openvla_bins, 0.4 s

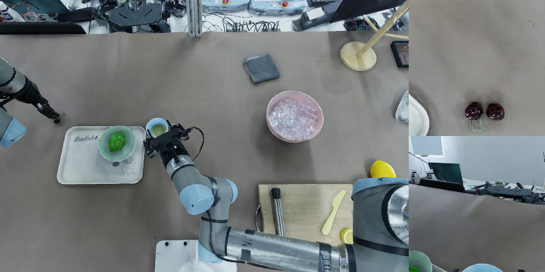R -153 -29 751, -45 -62 64, 87 -45 18, 66. L -572 -99 838, 0 33 94, -70 -67 24, 76. Camera 823, 0 -34 -94

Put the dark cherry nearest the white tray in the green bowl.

172 140 91 99 136 150 140 128 128 128 128 128 128 221
